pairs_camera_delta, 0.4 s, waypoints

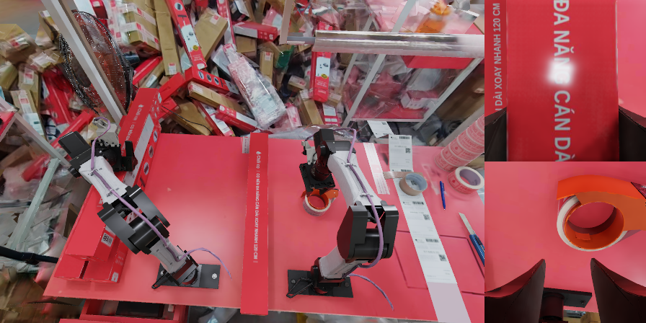R 256 109 879, -3 44 90, 99 -13 10, 47. L -421 -5 878, 6 -28 96, 100 6 -5, 79. Camera 913, 1 -55 -83

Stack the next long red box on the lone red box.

R: position x=+0 y=+0 z=+0 grip=-1 | L: position x=+105 y=-89 z=+13 rotation rx=+4.7 ry=-2.0 rz=+0.0 grip=-13
